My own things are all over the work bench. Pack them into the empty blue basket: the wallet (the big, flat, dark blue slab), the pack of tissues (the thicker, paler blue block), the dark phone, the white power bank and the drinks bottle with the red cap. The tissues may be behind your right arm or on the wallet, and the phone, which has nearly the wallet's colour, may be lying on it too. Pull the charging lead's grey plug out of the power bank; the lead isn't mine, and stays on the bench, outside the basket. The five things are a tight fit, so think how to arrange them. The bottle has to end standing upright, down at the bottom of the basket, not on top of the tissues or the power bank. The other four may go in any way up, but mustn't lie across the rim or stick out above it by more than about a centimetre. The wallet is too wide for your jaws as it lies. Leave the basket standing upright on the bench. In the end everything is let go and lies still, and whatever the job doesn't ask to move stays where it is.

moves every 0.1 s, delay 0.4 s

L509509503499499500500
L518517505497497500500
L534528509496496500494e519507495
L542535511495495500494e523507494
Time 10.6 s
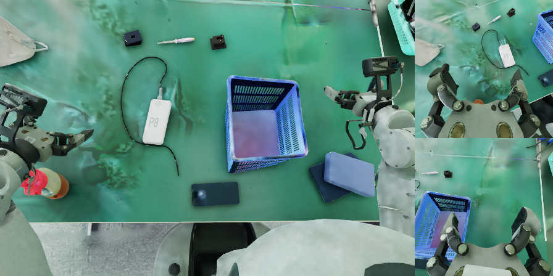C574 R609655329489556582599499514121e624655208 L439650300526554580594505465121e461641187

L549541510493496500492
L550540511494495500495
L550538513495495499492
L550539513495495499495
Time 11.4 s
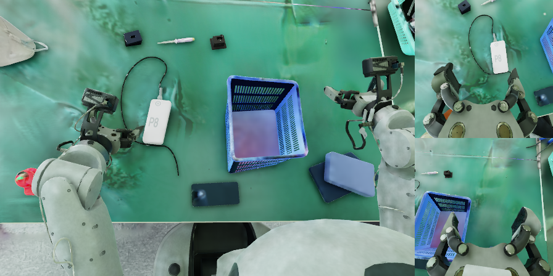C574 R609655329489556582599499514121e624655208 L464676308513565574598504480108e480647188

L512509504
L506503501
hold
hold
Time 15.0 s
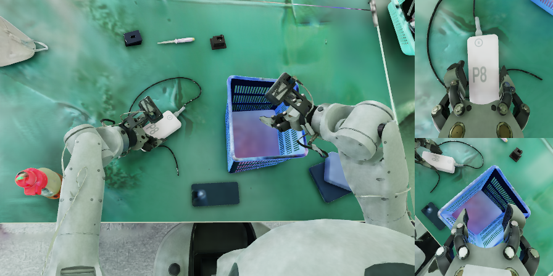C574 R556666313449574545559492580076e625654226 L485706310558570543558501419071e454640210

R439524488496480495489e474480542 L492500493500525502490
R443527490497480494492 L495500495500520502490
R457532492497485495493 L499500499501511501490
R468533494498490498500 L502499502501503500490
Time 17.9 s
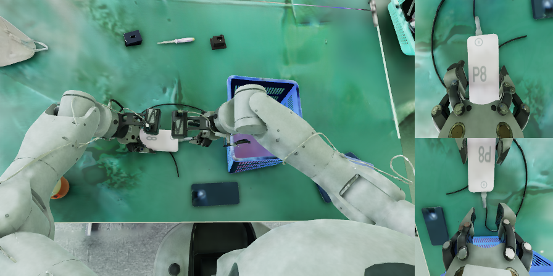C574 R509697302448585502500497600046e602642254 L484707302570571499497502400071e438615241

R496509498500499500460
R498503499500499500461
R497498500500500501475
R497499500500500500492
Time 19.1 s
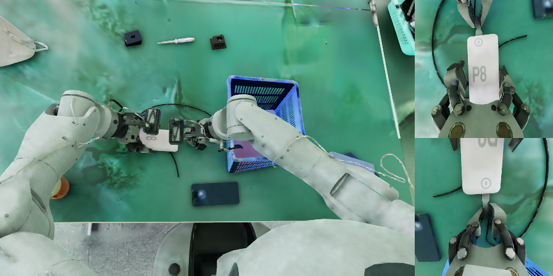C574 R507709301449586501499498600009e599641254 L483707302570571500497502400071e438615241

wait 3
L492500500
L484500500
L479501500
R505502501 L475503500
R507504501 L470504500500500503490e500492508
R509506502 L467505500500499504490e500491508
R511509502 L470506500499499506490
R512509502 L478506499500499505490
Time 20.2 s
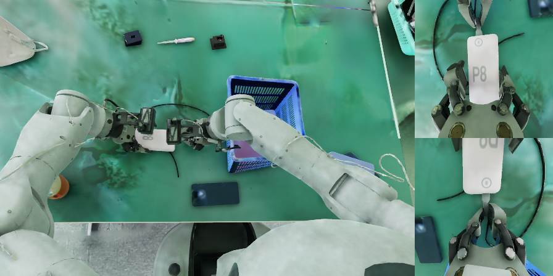C574 R505707301447585501499498600008e598641254 L481706301573568499496502400071e438614242

R506505500 L496500500
R503503500 L498501500
R502502499 L497501500
L497501500
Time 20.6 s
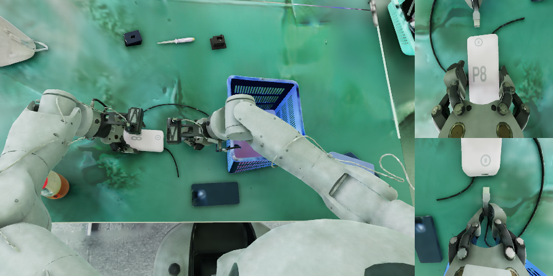C574 R506707301447585501499498600008e598641254 L472707301571571499496502400071e438613244

hold
hold
hold
R500500500500500501529
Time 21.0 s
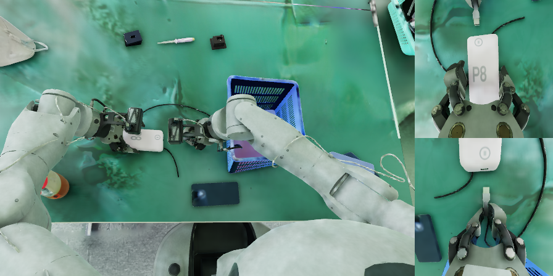C574 R507708301448586501499498600008e598641254 L472707301571571499496502400071e438612244

R500500500500500500529
R500500500500500500522
R499499500500500500506
hold
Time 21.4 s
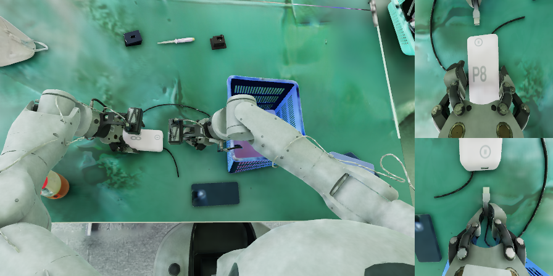C574 R507708301448586501499498600011e599641254 L472707301571571499496502400071e438612244

hold
hold
R503485500500500500514
R506470500500500500514
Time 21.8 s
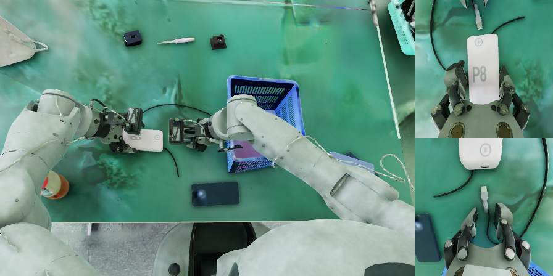C574 R507709301448586501499498600036e599641254 L472707301571571499496502400071e438612244

R514456502500501501523 L506487501
R521449503500501500517 L512475502500499501490
R532442505501502500520 L523455505
R540438504501503499512 L529444505500501500490e480464492
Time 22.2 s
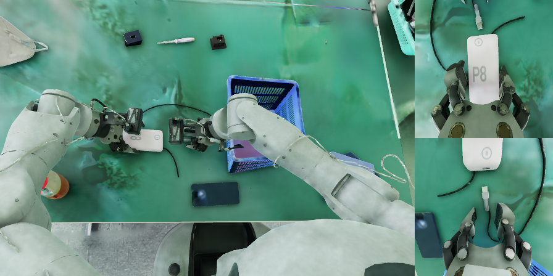C574 R507707301449586501499498600041e599641254 L472707301571571499496502400071e438612244

R552449502501504499516e548493509 L532439506e484453501
R557460499501503499511e558489509 L531440506501501501490
R573482495502503496516 L534449505501501503490
R578494490502503497511 L540455506501502503490
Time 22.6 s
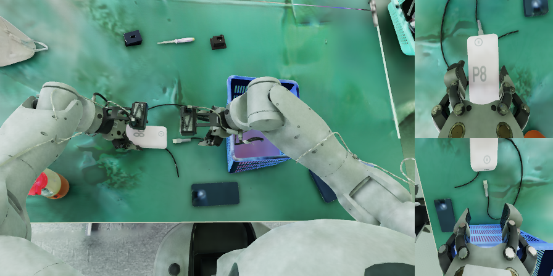C574 R517683301449586501501499600071e610643254 L477696302569572499498501400071e432605240

R582503485500504497515e575486474 L549468506501502504490
R583505485500504496510e578474472 L555477508501501505490
R585506486500504495515 L564488507500502506490
R585505484500504496511 L567495508500502507490
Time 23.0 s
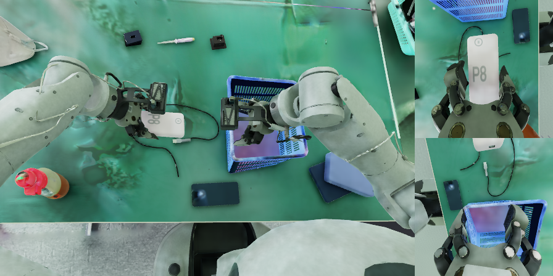C574 R540668299450587503505499600090e631640254 L490674305567575500498502400071e429590241

R583507482500504496515 L569498507500502508490
R583510481499505495510e556441454 L568499507500502508490
R578515480498507494506e546434458 L568499508500503508490
R577518480498507493500 L567500509501502508490
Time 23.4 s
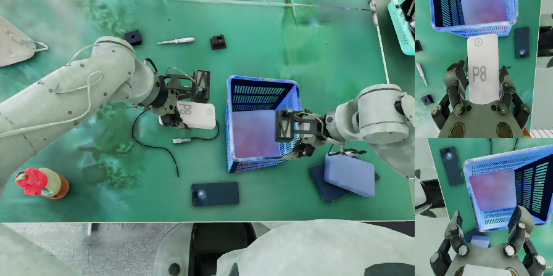C574 R572669293452588506509499600108e659630241 L511667310559581501499502400071e434586251

R573521478498507493500 L566499509501502508490e555510532
R573523477498508491500 L564499508500502508490e559513527
R572524476497508491500 L553499505500501504490
R571524476497508492500 L538499502500501503490
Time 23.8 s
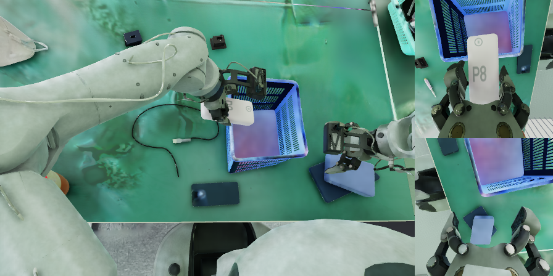C574 R601672286456589509517498599120e679609225 L538668314548588501498502400071e451586267

R557518481498507493500 L517500502
R542513485498505494500 L508499500
R521506492499502497500 L502499500
R509503497 L502499499
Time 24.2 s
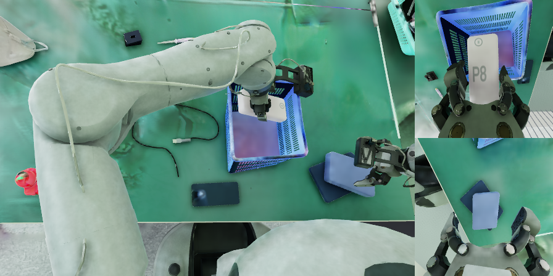C574 R626680279463592513527498596120e685582218 L560668317539592501496503400071e471588277

R503501500 L502499499
R503501500 L502499499
R502501499 L502499499
L502499499
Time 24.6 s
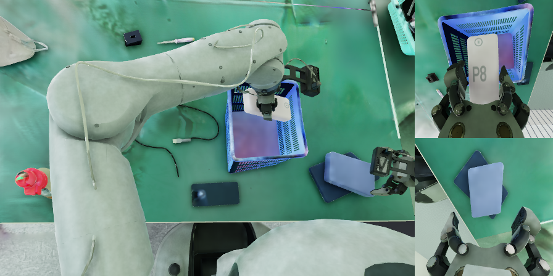C574 R639685274469594513533498594120e684572218 L562668318538592501496502400071e474588279

hold
hold
hold
hold
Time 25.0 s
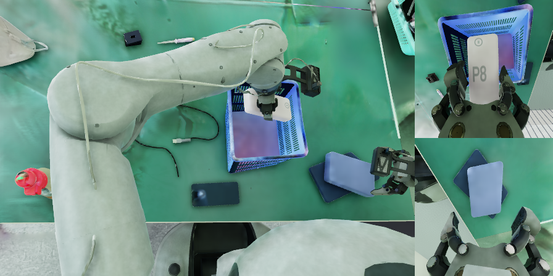C574 R640685275469594513533497594120e684572218 L563668317538592501496503400071e475588279

L500514500
L500529500
L499545498
L499550497
L498552497e510534493
L498552497e511535492
L500542497
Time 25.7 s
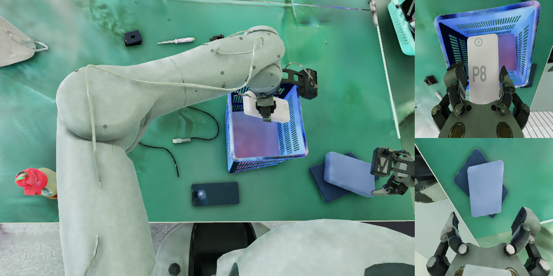C574 R640685274469594513533497594120e684572218 L563673318539592501496503400071e476591279

L501532497
L498523498
L496519498
L494515498
